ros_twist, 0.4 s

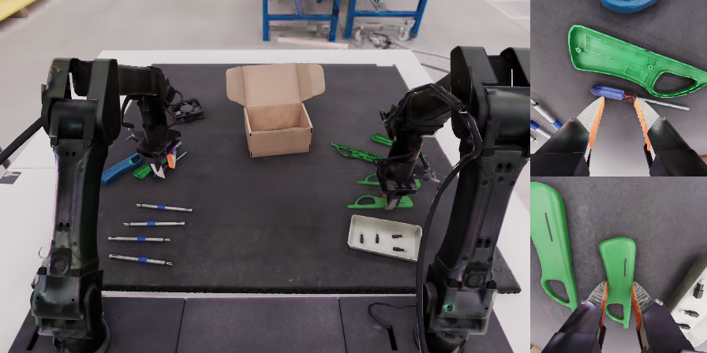R 338 -301 13, 0 0 -100, -100 1 0, 31. L 453 254 22, -5 -1 -100, 93 -37 -5, 41. Camera -220 -7 623, 73 0 -69, 0 -100 -1

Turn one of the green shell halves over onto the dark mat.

right_twist: {linear: {x: 0.002, y: 0.002, z: 0.025}, angular: {x: 0.00, y: 0.00, z: 0.00}}
right_gripper: {position: 0.000}
left_twist: {linear: {x: -0.071, y: -0.071, z: 0.068}, angular: {x: -0.59, y: 0.00, z: -0.38}}
left_gripper: {position: 0.046}
